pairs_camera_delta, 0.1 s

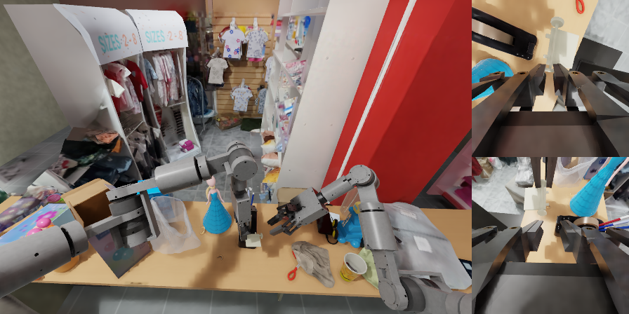R 139 262 718, -67 61 42, -7 -62 78, 28. L 24 278 695, 6 85 52, 27 49 -83, 12. Base. Camera 814, 0 -81 -58

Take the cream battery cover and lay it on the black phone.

R: position x=-4 y=+7 z=-17 rotation rx=-1.7 ry=-3.5 rz=+4.0 grip=+1 | L: rotation rx=+0.0 ry=-0.1 rz=-0.1 grip=-12 | base forward=+0 left=+0 turn_left=+0.0
